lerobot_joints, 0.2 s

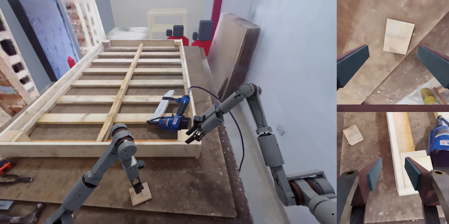R joints 145 -85 -104 -76 50 110 -51, 595 -87 187, 8 54 -84, 99 -13 1, 41. L joints -108 -98 143 -117 -12 133 -3, 428 145 92, 1 0 -100, -84 -54 -1, 78. Torso joints 625. Base. Head 0 40. Camera 112 2 743, 77 0 -64, 0 -100 -1
{"right_j1.pos": 144.9, "right_j2.pos": -85.3, "right_j3.pos": -103.8, "right_j4.pos": -75.6, "right_j5.pos": 50.0, "right_j6.pos": 110.1, "right_j7.pos": -50.8, "right_grip.pos": 53, "left_j1.pos": -107.6, "left_j2.pos": -98.1, "left_j3.pos": 142.7, "left_j4.pos": -116.6, "left_j5.pos": -12.0, "left_j6.pos": 133.0, "left_j7.pos": -3.3, "left_grip.pos": 100, "t1.pos": 625.0, "forward.pos": 0.0, "left.pos": 0.0, "turn_left.pos": 0.0, "pan.pos": 0.0, "tilt.pos": 40.1}

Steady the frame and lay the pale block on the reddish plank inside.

{"right_j1.pos": 146.5, "right_j2.pos": -88.0, "right_j3.pos": -104.9, "right_j4.pos": -68.8, "right_j5.pos": 50.7, "right_j6.pos": 106.3, "right_j7.pos": -55.5, "right_grip.pos": 54, "left_j1.pos": -106.9, "left_j2.pos": -97.7, "left_j3.pos": 145.6, "left_j4.pos": -114.9, "left_j5.pos": -12.2, "left_j6.pos": 129.8, "left_j7.pos": -0.5, "left_grip.pos": 100, "t1.pos": 625.0, "forward.pos": -0.1, "left.pos": 0.0, "turn_left.pos": 0.0, "pan.pos": 0.0, "tilt.pos": 40.0}
